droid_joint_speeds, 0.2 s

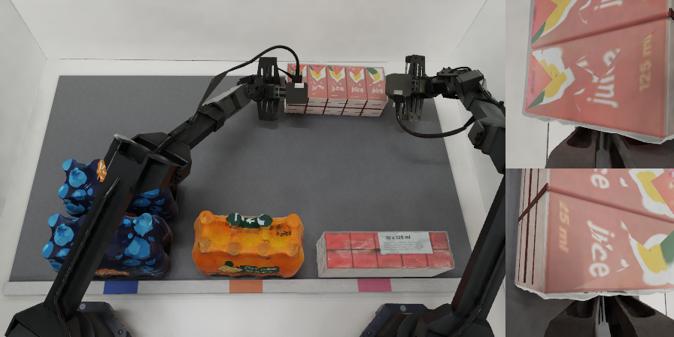R joints -19 54 -21 53 49 -149, 600 -347 45, 46 50 -74, 85 -1 52, 0. L joints -30 65 -37 -41 15 108, 614 -89 39, 59 -51 -63, -73 0 -68, 0. Camera 5 -2 852, 42 -1 -91, 0 -100 1

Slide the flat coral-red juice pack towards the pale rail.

[-0.10, -0.02, 0.03, -0.02, 0.01, -0.04, 1.00, 0.07, 0.04, -0.10, 0.18, 0.07, -0.19, 1.00]
